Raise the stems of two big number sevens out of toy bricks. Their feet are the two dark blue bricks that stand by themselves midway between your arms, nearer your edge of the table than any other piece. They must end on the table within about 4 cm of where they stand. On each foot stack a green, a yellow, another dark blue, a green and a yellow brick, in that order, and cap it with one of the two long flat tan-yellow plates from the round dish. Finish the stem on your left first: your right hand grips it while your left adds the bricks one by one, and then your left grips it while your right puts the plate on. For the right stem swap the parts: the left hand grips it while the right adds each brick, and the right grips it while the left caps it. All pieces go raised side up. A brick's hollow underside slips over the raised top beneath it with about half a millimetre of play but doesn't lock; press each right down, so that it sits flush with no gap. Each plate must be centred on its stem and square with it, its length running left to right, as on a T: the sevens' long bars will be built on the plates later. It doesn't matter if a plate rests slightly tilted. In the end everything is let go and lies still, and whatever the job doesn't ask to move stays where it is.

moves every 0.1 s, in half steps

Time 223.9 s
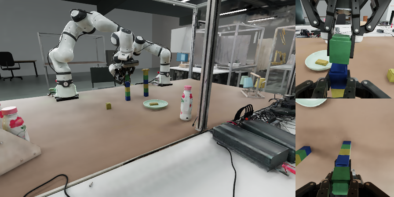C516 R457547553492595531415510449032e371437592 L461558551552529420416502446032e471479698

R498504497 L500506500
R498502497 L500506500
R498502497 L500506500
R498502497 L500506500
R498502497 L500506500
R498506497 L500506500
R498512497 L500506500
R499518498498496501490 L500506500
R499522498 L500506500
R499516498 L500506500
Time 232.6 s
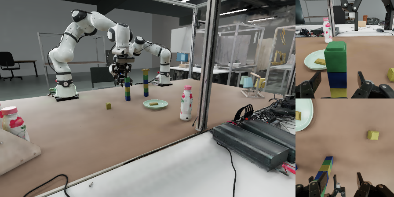C516 R450543530488598517412498452064e372438593 L461559550552530420416502446077e471480697

R440540436506498499500 L499486505
R442546439506498499500 L500478507
R446550442506498499500 L501472506
R448556445505498497500 L506468506
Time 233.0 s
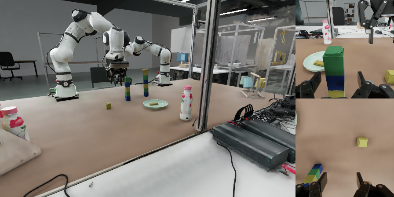C516 R442550520488598516412497453063e375439589 L459556550551528419415501447077e471480698

R451560446505500497500 L510468508
R455560448505500497500 L511468510504500500500
R459566452505500497500 L513468513
R464570452504500495500 L514468515506500499500
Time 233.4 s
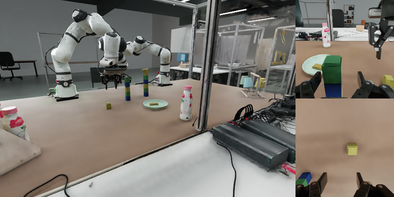C516 R435559512488598517411497455063e378440585 L459552549550527418415499447077e472479699

R468570454 L515470517508500498500
R475554466 L517478516510500497500
R484550477 L517488516510500497500
R493546488 L518496515510500497500
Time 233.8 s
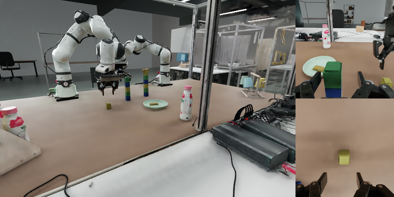C516 R431568506488598518410497456063e382443582 L458548549550527418415498447077e472477700

R498544492 L517500513510500497500
R496540493 L517500513509500495500
R498534492 L514500512509500495500
R499526494 L512500512508500498500
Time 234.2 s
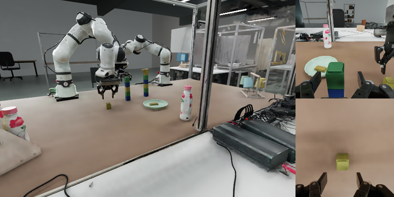C516 R430574506488598517410497456063e385446581 L460548550551528419415500447077e472476700

R499522494 L508500509
R501518495 L504500507
R501518495
R502516496e511512496
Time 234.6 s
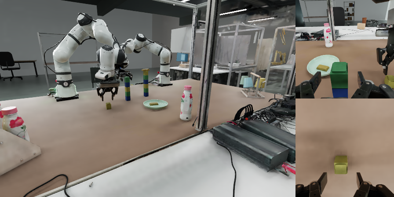C516 R429577505488598517410497456064e387448581 L461548551551530419415502447077e473473700

R502512496e508508498 L498502497
R503506498 L498502497
R503502498 L499502494
R506500499 L499500494
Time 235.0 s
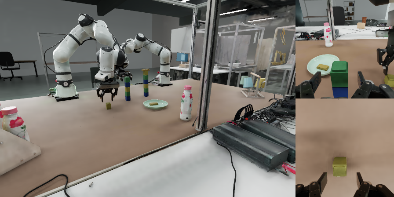C516 R429578505488598517410496456064e388449581 L461548552551531419415502447077e474472700

R507498500504498495500 L499500494
R507498500504498495500 L499500494
R504498500 L499500494
R504498500 L499500494
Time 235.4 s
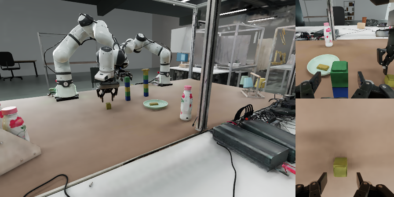C516 R429578504489598518411498455064e388449581 L461548552551531420415502447077e474472700

R504498502 L499500494
R505498504 L497500495
R503496505 L497500495
R503496505 L495500496
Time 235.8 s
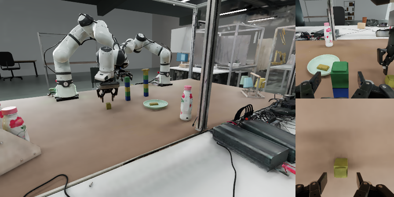C516 R430578504489598518411499455064e388449581 L461548551551531420415502447077e474472700

R500496504 L495500496
R500498504 L496500498
hold
hold
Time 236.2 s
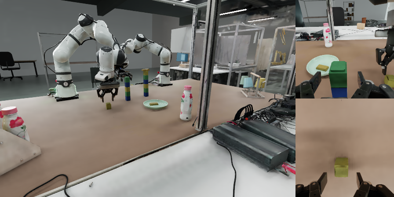C516 R430578505489598518411499455064e388449581 L460549551551530419415502447077e473473700

hold
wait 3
R501516502 L503496501
R501530502500504500500 L503496501498496501500
R501540502 L503496501
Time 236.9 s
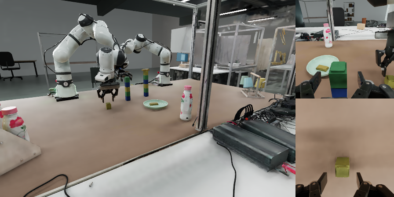C516 R430580506490597520410500456064e389449580 L461548551551529419415502447077e473473700

R500540496
R500538488494502501500
R500536484492500502500
R499534482492500502500
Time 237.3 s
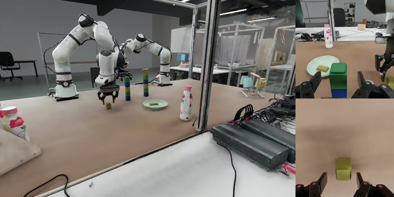C516 R430583507491597522409501458064e390450579 L461548551552529419416501446077e473473700

R499534482492498502500
R498534480492498502500 L500504500
R498530480491498501500 L500504500
R498526480491496501500 L500504500
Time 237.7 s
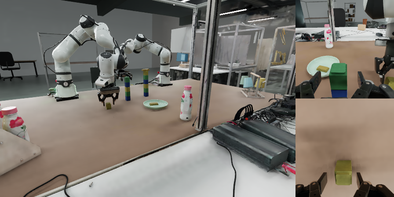C516 R430586507491597522409501458064e391452578 L461548551552529419416501446077e473473700

R498522480491496501500 L500504500
R499518482492496502500 L500504500
R497516483492496502500 L500504500
R497514483492496502500
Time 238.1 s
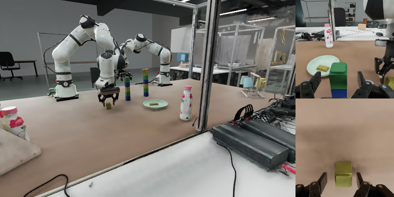C516 R430587507491597522409501458064e392452578 L461548551552529420416501446077e473473699

R496514481492498502500
R496516481492498502484 L500502500502500499478
R496514486494498501484 L500500500502500499478
R498512489496498500460 L502500499502500499460
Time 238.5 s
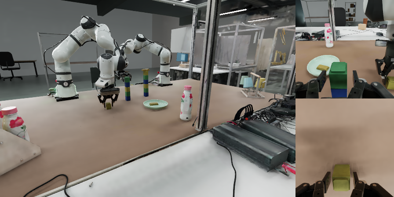C516 R430588506490598519410499457048e392454579 L461548551552529420416501446056e473474699

R499506494498498501460 L502500499502500499460
R501502497498500501460 L502500499502500499460
R503498501500500500468 L500500500502500499464
R501498502500500500468 L500500500502500499469
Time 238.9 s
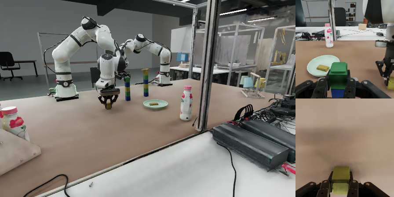C516 R430589505490598518410498457032e393455579 L461548551552530420416501446032e473474699

R499498503500500500468 L500500500502500499469
L500500500500500500469
hold
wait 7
R499468503 L500502500
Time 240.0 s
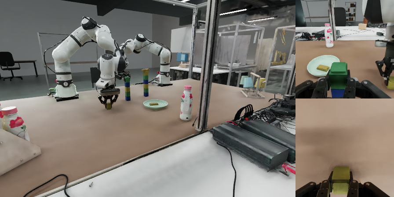C516 R430589505490598518410498457032e393454580 L461548551552530420416501446032e473474699

R498438501 L500506500
R497410502502500499490 L500508500
R492416510 L500508500
R496410528510500501490 L500508500
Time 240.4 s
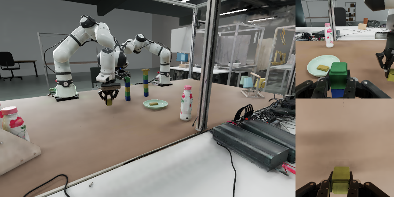C516 R432580503491598516411499455032e390451582 L461548551552530420416501446032e473474699

R496410540513500502490 L500508500
R498404548511500503490 L500508500
R497422542510502501490 L500508500
R503424547508502502490 L500508500
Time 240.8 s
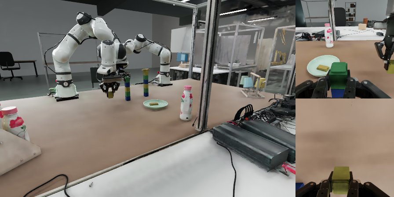C516 R435568507492598518412501453032e384445583 L461548550552529420416501446032e473474699

R503426555509500504490 L500508500
R507422561509500504490 L501508502
R503434552509500504490 L501508502
R508430551509500504490 L501508502
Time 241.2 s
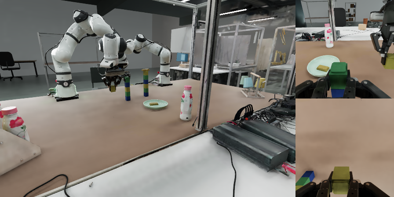C516 R438559514492598520413503451032e378440586 L461548550552529420416502446032e473474699

R509426550509500504490e457466503 L501508502
R513416553508500505490e455466504 L501508502
R510428543508500505490 L501508502
R512428547506500506490 L501508502
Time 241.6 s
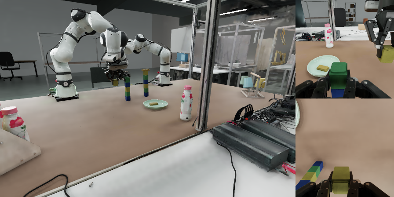C516 R442549521492597522414505450032e374437588 L461548550552529420416502446032e473474699

R511426549508500505490 L501508502
R513420553508500505490 L501508502
R509430541508502505490 L501508502
R513436548508500505490 L501508502
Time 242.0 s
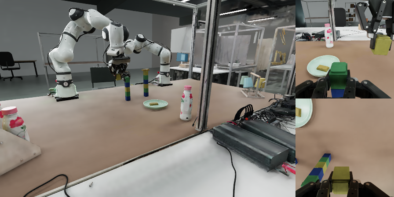C516 R446540529493597524415506448032e370435590 L461548550552529420416501446032e473474699

R517442555508500505490 L501508502
R520440565508500505490 L501508502
R515450552506500506490 L501508502
R518462557506500506490 L501508502
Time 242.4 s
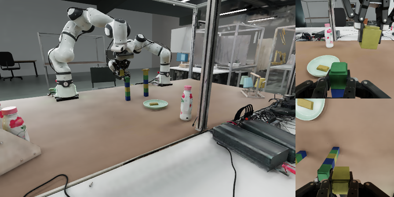C516 R451534538493596526416508447032e367434591 L461548550552529420416501446032e473474699

R518476557506500506490 L501508502
R519482559506500506490 L501508502
R521486558506500506490 L501508502
R516486546507502503490 L501508502
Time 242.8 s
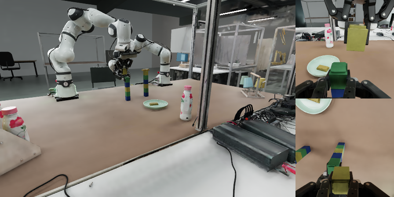C516 R455533546491596526417507445032e367434592 L461548550552529420416501446032e473474699

R512496535507504503490 L501508502
R508502525507504503490 L501508502
R507508519507506503490 L501508502
R508510516507506503490 L501508502
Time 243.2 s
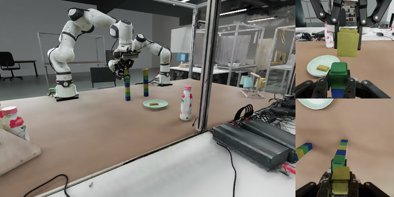C516 R456535550490596527418508444032e367434593 L461548550552529420416501446032e473474699

R508510509505506501490 L501508502
R509512506504506502490 L501508502
R509512504503506501490 L501508502
R511512503503506501490 L501508502
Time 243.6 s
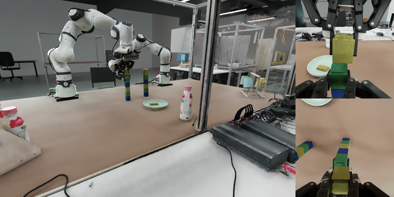C516 R456536552490595529418508444032e367435593 L461548550552529420416501446032e473474699

R509510499501506502490 L501508502
R507506496501506502490 L501508502
R506504491500506500490 L501508502
R506502491500508500490 L501508502
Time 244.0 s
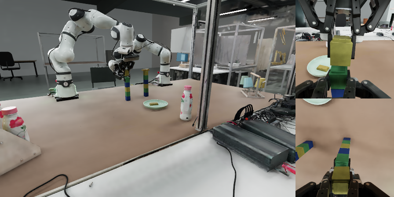C516 R457537553490595529418509444032e368435593 L461548550552529420416501446032e473474699

R506502491500508500490 L501508502
R504502491501506502490 L501508502
R502502492 L501508502
R503502493 L501508502
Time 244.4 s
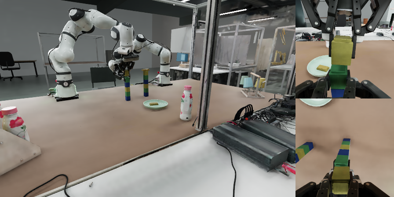C516 R457538552490595530417509446032e368435592 L461548550552529420416501446032e473474699

L501508502
R504498502 L501506502
R504496502 L501508502
L501508502
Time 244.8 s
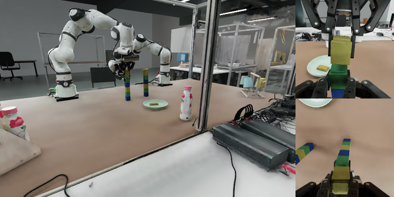C516 R458537552491595530416509446032e368435592 L461548550552529420416501446032e473474699

L501506502
L501506502
R495500499 L501508502
R495500499 L501508502
R495500499 L501508502
R497500499 L501506502
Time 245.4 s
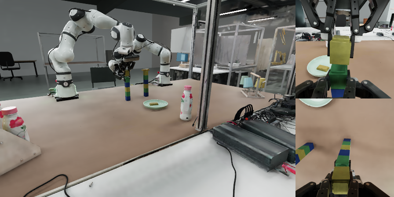C516 R458537552490595530416508446032e369435592 L461548550552529420416501446032e473474699

L501506502
L501508502
L501508502
R499504498 L501506502
R497510499 L501508502
R497516499502502499490 L501508502
R497520502 L501506502
R498518504 L501506502
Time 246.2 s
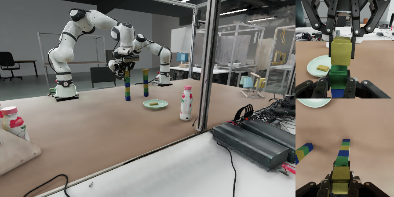C516 R457538552490595530416508447032e369436593 L461548550552529420416501446032e473474699

R498516504 L501508502
R498514504 L501508502
R498512504 L501506502
R499510505 L501506502
R499510505 L501508502
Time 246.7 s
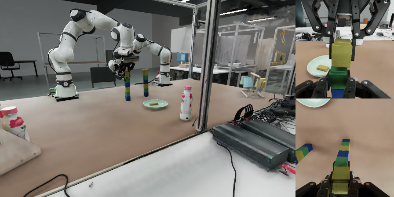C516 R457539552490595530415508447032e370436593 L461548550552529420416501446032e473474699

R498510504 L501508502
R498508501 L501506502
R502504499 L501506502
L501506502
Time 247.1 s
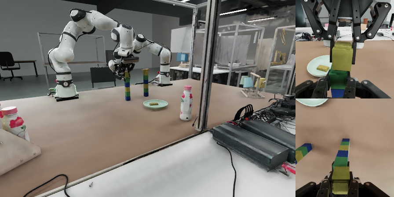C516 R457540552490595530415508447032e370436593 L461548550552529420416501446032e473474699

L501506502
L501506502
L501506502
L501506502
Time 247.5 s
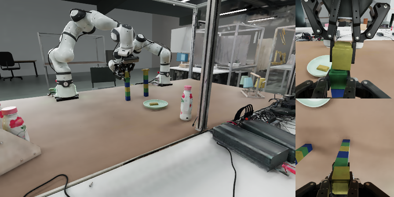C516 R457540552491595530416509447032e369436593 L461548550552529420416501446032e473474699

L501506502
L501506502
L501506502
L501506502
R495502508503500501490 L501506502
R489508513 L501506502
R486508515 L501506502
R482506520 L501506502
R482506520 L501506502
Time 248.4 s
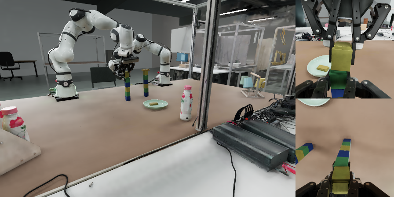C516 R457540553491595531416510447032e369435592 L461548550552529420416501445032e473474699

R482506520 L500506500
R490506518 L500506500
R495506519 L500506500
R502504520 L500506500
R508504521 L500506500
